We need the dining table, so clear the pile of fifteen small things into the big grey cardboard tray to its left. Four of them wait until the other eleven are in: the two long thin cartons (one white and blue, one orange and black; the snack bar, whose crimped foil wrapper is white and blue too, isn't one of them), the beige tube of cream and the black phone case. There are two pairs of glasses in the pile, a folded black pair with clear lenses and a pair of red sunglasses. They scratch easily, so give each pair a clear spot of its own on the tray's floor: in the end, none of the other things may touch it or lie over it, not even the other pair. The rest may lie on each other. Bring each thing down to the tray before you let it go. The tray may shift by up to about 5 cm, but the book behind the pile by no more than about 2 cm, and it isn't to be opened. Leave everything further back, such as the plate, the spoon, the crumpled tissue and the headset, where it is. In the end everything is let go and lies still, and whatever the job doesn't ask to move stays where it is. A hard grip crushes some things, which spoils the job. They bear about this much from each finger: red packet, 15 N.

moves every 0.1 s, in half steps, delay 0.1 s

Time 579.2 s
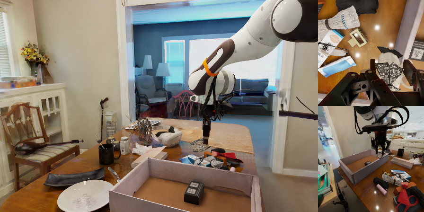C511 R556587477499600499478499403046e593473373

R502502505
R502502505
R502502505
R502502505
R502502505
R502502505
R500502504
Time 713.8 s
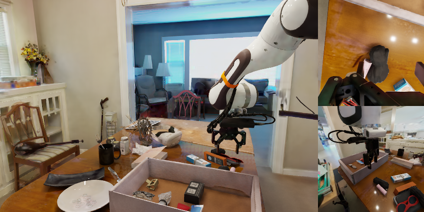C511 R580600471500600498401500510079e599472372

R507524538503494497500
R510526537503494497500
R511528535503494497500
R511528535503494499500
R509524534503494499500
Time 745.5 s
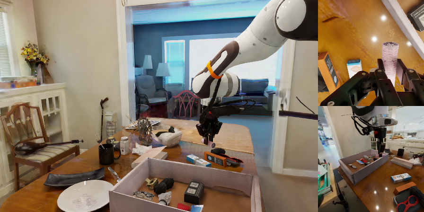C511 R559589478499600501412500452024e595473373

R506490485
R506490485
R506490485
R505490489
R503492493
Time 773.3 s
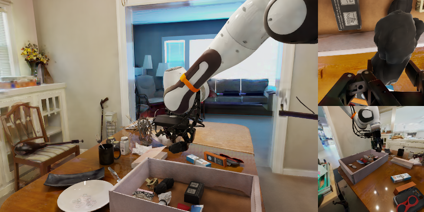C511 R527590465511598518411501546054e582474366

R477514407501488503490
R478526410504486502490
R476538404504484500490
R483532420504488502490
R486548442501492503490
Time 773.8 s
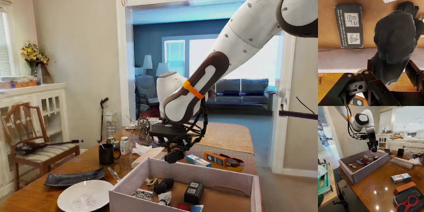C511 R521595452512597522408503539054e584473362

R494562464500496504490
R495582481
R497574488
R496584489
R496590489
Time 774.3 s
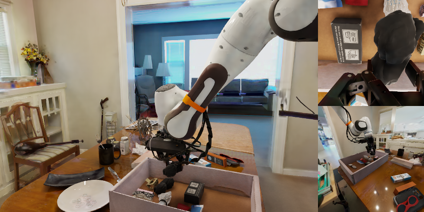C511 R519605447512597523407502537054e579475363

R497592488496500505490
R499576488496500505490
R499568488496500505490
R498556490498500505490
R496548489498500505490
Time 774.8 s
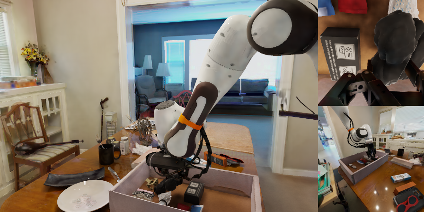C511 R520619447512596523407503537054e570480366

R496542489498500505490
R497536486496502505490
R498530484496502505490
R499526482496502505490
R501524483498502505490
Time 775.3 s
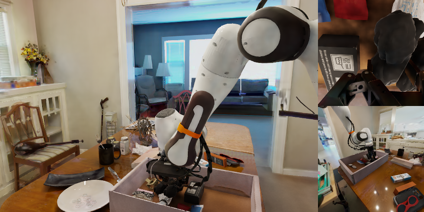C511 R520626447512596524407503536054e567483367

R502522481498502505490
R502526481496502505490
R504528480496502505490
R504526480496502505490
R503524479496502505490
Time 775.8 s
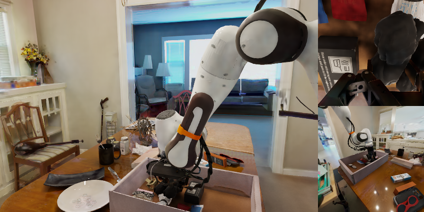C511 R520627447511596524407502536054e566484368

R503522479496502505514
R503522477496502505510
R503520479497500503510
R502514481
R500504489
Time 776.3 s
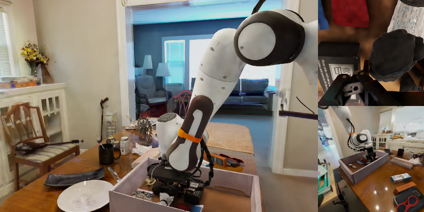C511 R520630445511597523407502537064e565485368

R501494498
R501490503
R501490503
R500490500
R499490497
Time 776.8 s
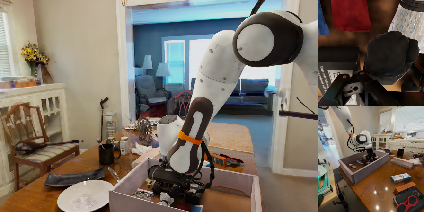C511 R520631445510597523407501537064e565485369

R499492497
R502494496
R502498495
R504500495
R503500497
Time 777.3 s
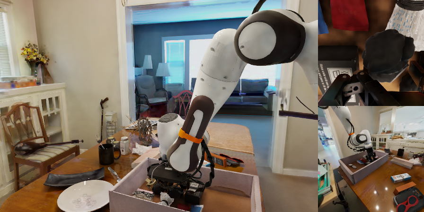C511 R520630445509597523407500537064e566485368

hold
hold
hold
R500476496
R500454491
R499420488
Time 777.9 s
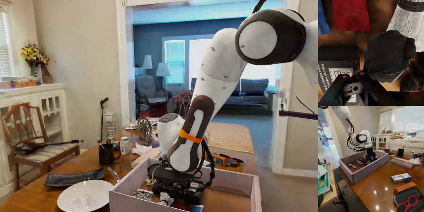C511 R520629445509597522407500537064e567484368

R499394487
R508366491
R516348494
R537354510499494502493
R556364527498488504493
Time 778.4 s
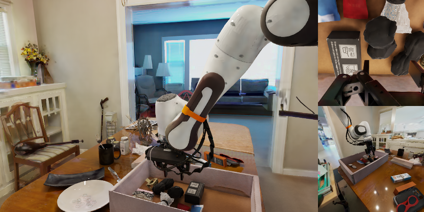C511 R519609444509597522407501536063e578475363

R576410542499480506495
R586450553499474508500
R590482559499470508500
R560498544499478506500
R552504547500478509500
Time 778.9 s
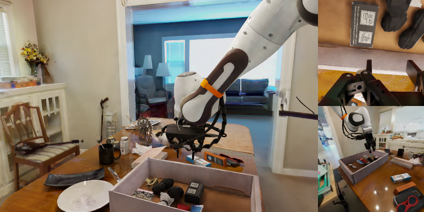C511 R532594451503598520403498524056e594469361

R547504551500478511500
R556504562499474513500
R548502556502480510500
R553502563502478510500
R555502563502476510500
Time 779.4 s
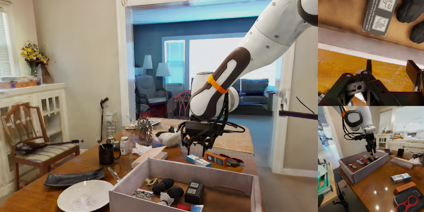C511 R543595459495598517401493509056e598469362

R563504571502474510500
R554504567504480506500
R557504573504480506500
R557506580502478505500
R564508589500476504500
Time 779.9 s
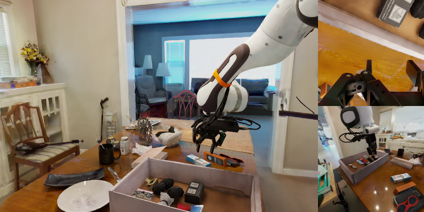C511 R554594465485598513401486494056e599469364

R551508577500482500500
R555508579498480499500
R554510581496478500500
R563510586495474502500
R553510578497480501500
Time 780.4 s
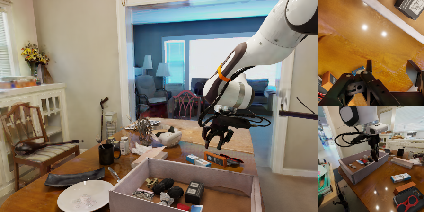C511 R565594474479597509404481480056e598471369

R556512581496480500500
R556514581496478500500
R563516586493474501500
R551516577496480500500
R556522581494480499500
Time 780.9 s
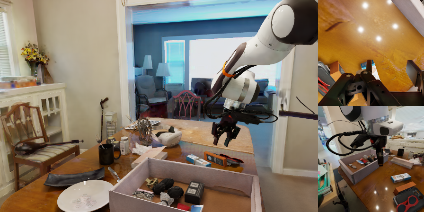C511 R576593484474597502409476467056e597474377

R558526582494478499500
R566530588493474501500
R555530579494482499500
R559536580494482499500
R559542580492480499500
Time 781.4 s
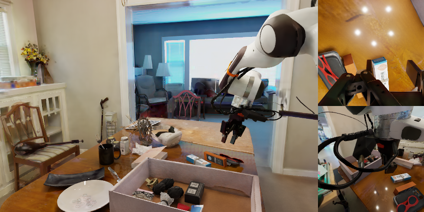C511 R587595493472596495415472456056e596480387

R565546585492476499500
R553542573495480498500
R558548576495480498500
R558552576492478499500
R565556581489476500500
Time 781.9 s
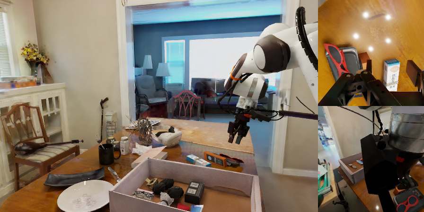C511 R598598501471595487422469446056e598490399

R556552572492482499500
R556556571493482497500
R550554566493482497500
R545550561493482497500
R542548558493484495500
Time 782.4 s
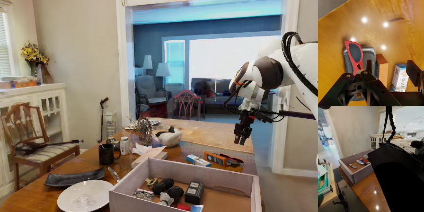C511 R607603509470593480430464438056e604502410

R541546551494488493500
R532542540494490493500
R527538534495492491500
R524536530495492491500
R525536528497492492500
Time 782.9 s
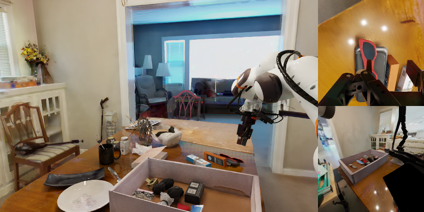C511 R612606515471592476435462435056e609514417

R526536526497492492500
R526536525497492492500
R525536522495492491500
R520536520497494492500
R515534515497496492500
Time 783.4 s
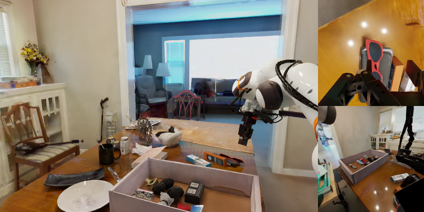C511 R615607517472592474437462433056e612519419

R511532514497498492500
R509530510497498492500
R509528508497500492500
R508528508497500492500
R506526507499500493500
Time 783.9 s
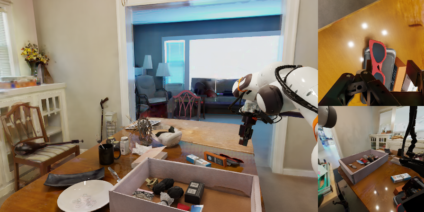C511 R616608518473592473438462432056e613523421

R503516508
R500504509
R499494508
R499490506
R499492502
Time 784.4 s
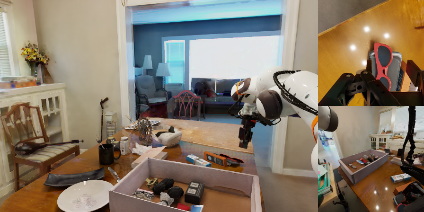C511 R616612519476593472437463432056e613527422

hold
R500500496
R500500496
R498500495
R498500495
R498500495
R500500496
R500500496
R500498496
hold
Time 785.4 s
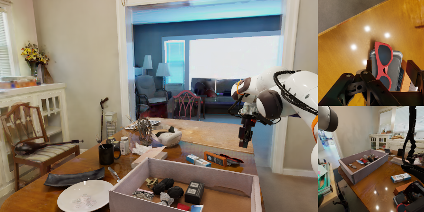C511 R616611519476593473436463432056e614527422

R498496499
R498496499
hold
hold
hold
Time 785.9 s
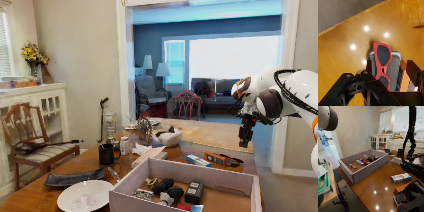C511 R616611519475593472436463433056e613526421

hold
R501504503
R501502503
R503502503
R503502503
hold
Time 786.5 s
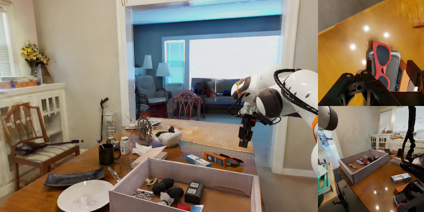C511 R616611519475593472437463432056e613526421

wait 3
R498516504
R495530507
R490552502
R485570495
R482574492
R481570487
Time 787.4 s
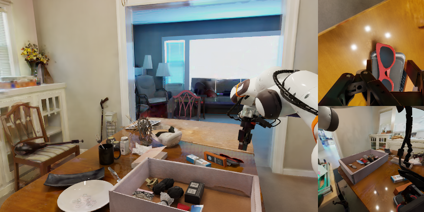C511 R615618518476593473436464432056e612527422

R486548492
R487538494
R489532495
R488530497
R488528497
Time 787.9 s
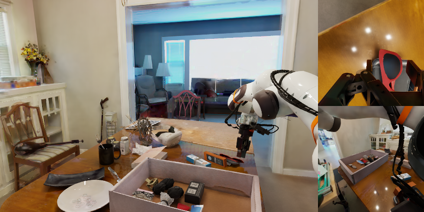C511 R613625516477593472437464432056e610527422

R488524497
R489520500
R489516495
R491514492
R490510489
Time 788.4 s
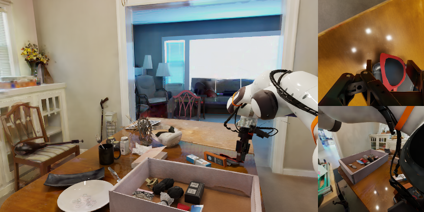C511 R613629515477593472437464432056e609527422

R491504490
R492498494500504504500
R492494499500504504500
R491494500500504504500
R493494501500502504500
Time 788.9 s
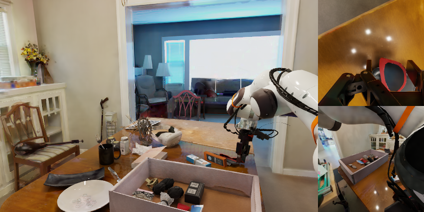C511 R613630514477593472437464432056e608526421

R493494501
R493496501
R493496501
R494498499
hold
hold
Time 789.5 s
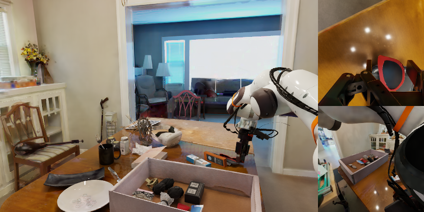C511 R612630514476593472437463432056e608526421

hold
hold
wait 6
R501498498500500500460
R503498499499500502460
R503498499499500502460
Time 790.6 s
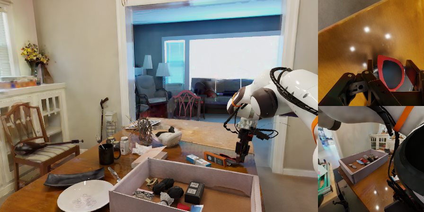C511 R611630514475593472437463432044e608526421

R501500498499500502460
R499500497500500500463
R498500499500500500463
R498500499500500500463
hold
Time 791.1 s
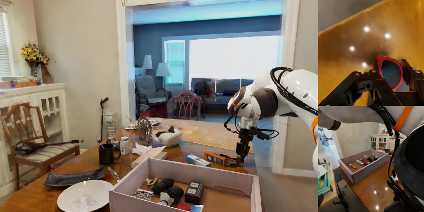C511 R612630514475593472437463432038e609525421

hold
R502484501
R504468502
R504444502
R506426501
R510396498
R511374494
R504360476499502493490
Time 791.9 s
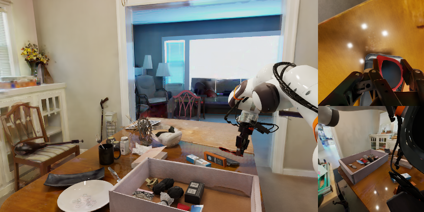C511 R610616515472592473438461431038e608518418

R497356457499502493490
R485388434503498488490
R476422415505494485490
R468452403508492482490
R477478422509494484490
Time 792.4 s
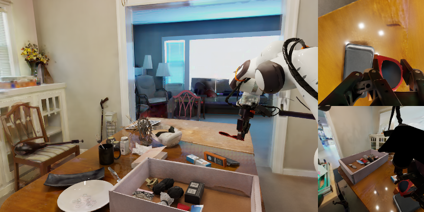C511 R607595508474593474439464429038e606503411

R480490421511492485490
R483494418513492486490
R483492414515490485490
R488490432512494488490
R485484430514492489490
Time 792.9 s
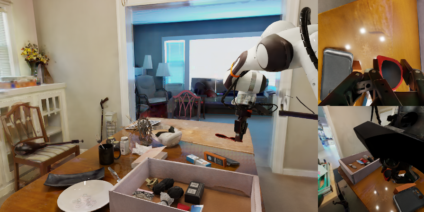C511 R600593494481595476442470425038e600488397

R485482430516492488490
R483482425519492487490
R487484440516496488490
R483480438516496488490
R486480443516498488490
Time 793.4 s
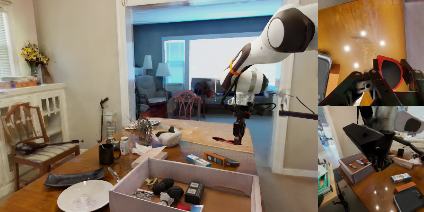C511 R593591480487597480447476419038e600477383

R488480449518498488490
R489480456517498490490
R495482472515500491490
R497482481514502493490
R499484493514502493490
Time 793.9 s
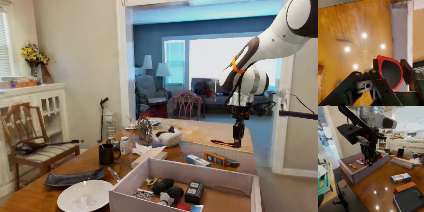C511 R589589468491598483450481415038e604471371

R500486500514504493490
R498486504512504492490
R499486506512504492490
R499486508512504492490
R500486511514504493490
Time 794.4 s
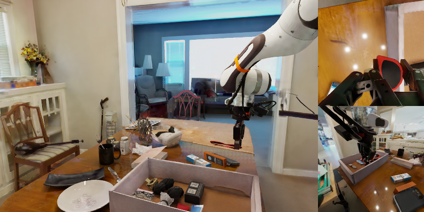C511 R587589463492599485451483414038e606469366

R500486511511504494490
R504488517511504494490
R506488522511504494490
R508488527511506494490
R507490529511506496490
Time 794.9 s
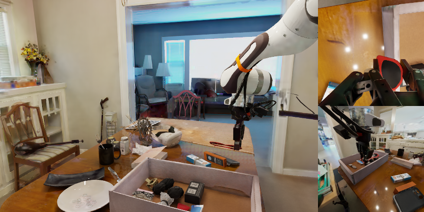C511 R587588460493599487452485414038e608468363

R506490531509506495490
R506490531509506495490
R506490527509504495490
R504492521505502498490
R503494514
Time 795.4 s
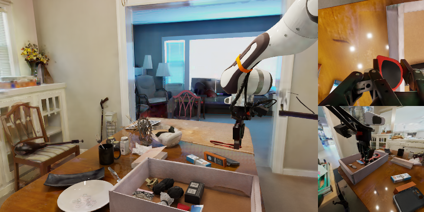C511 R587588462495599490450489414038e608468362

R503496508
R502498505
R503500503
hold
hold
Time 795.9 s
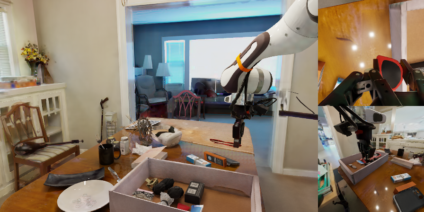C511 R587587464495600492450490414038e608467362

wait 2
R494506478499498497490
R491508457500496496490
R484510427501492494490
R479510403503490493490
R475506388507490494490
